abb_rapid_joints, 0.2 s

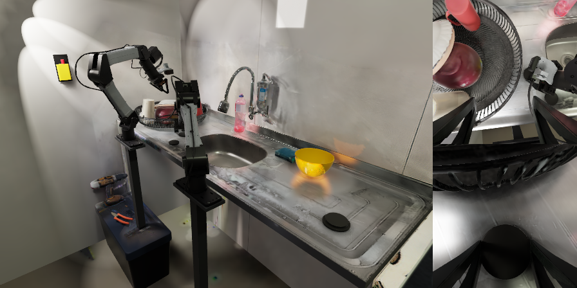R joints 62 143 111 -23 0 0, 285 231 137, 28 51 -81, 88 -47 0, 62. L joints 17 61 69 -69 11 19, 243 349 365, 51 -5 -86, -9 -100 0, 72. Camera -460 -996 664, 57 72 -39, 78 -62 0
T_ROB_R: MoveAbsJ [62.5,142.9,111.5,-22.9,0.2,0.2], vmax, fine, tool0;
T_ROB_R: g_MoveTo 61.9;
T_ROB_L: MoveAbsJ [16.8,61.4,68.7,-68.5,11.3,18.9], vmax, fine, tool0;
T_ROB_L: g_MoveTo 72.3;

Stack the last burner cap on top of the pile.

T_ROB_R: MoveAbsJ [62.5,143.1,111.7,-24.0,0.1,0.3], vmax, fine, tool0;
T_ROB_R: g_MoveTo 58.6;
T_ROB_L: g_MoveTo 72.5;
